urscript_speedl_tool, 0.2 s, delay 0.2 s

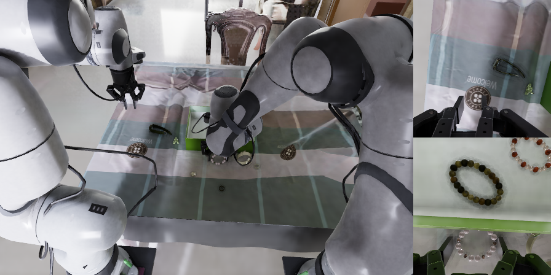R 62 790 652, 0 100 9, 100 0 0, 67. L -279 621 770, 0 100 0, 99 0 11, 30. Camera 800, 1 72 70, 100 -2 0

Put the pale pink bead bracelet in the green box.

speedl(in_tool([0.005, -0.002, -0.089, -0.01, 0.00, -0.16]), a=5) # right
rq_move(199) # right
speedl(in_tool([0.000, 0.000, 0.000, 0.00, 0.00, 0.00]), a=5) # left
rq_move(168) # left
